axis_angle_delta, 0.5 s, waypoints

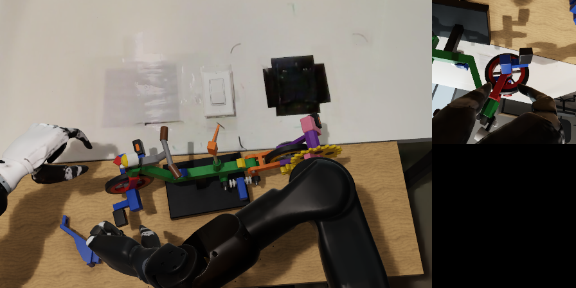R 344 139 188, 69 -5 -72, -11 98 -17, 30, tips 15 86 170, 14 133 189, 6 91 124, -8 97 116, -31 110 118. L 483 209 207, -5 -66 -75, 95 -27 16, 30, tips -12 95 163, -12 148 170, -3 110 116, 11 112 111, 35 114 109. Camera 139 15 1118, 35 -4 -94, -12 -99 0

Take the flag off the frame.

right position: 8.8 -13.2 10.8; rotation: 0.20 0.49 -0.85 31.6; gripper: 3.7; thumb: 0.0 0.0 0.0; index: 0.0 0.0 0.0
left position: 0.0 0.0 0.0; gripper: 3.7; thumb: 0.0 0.1 0.0; index: 0.0 -0.1 0.0
